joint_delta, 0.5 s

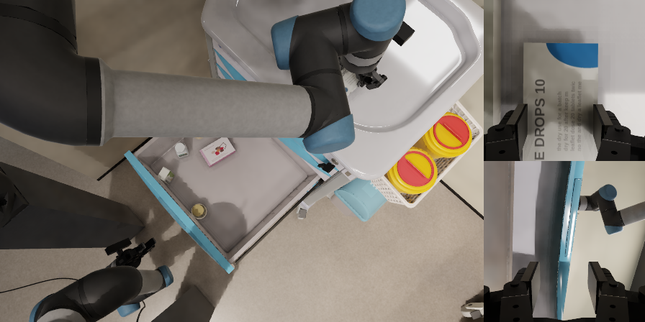R joints -104 61 34 -180 139 6, 118 21 -433, 75 -12 65, -64 11 76, 36. L joints -215 -38 62 -127 -82 -34, 788 -91 49, 25 0 -97, 0 -100 0, 45. Camera 350 -197 755, 16 17 -97, 73 -68 0

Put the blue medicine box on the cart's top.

R500500500500500500499 L502520496485501497523
